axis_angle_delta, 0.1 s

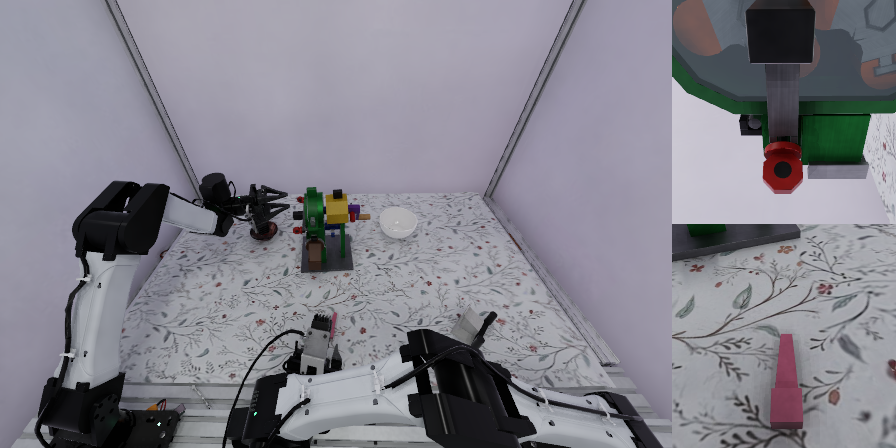R 151 42 38, 87 -18 -46, -21 -98 -1, 47. L 516 171 160, 19 -98 0, -1 0 -100, 39. Camera -74 2 598, 74 3 -67, 2 -100 -2

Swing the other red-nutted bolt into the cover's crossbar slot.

right position: 0.0 0.0 0.0; gripper: 4.8
left position: -0.1 -0.3 0.2; rotation: -0.10 -0.99 -0.06 0.6; gripper: 3.8
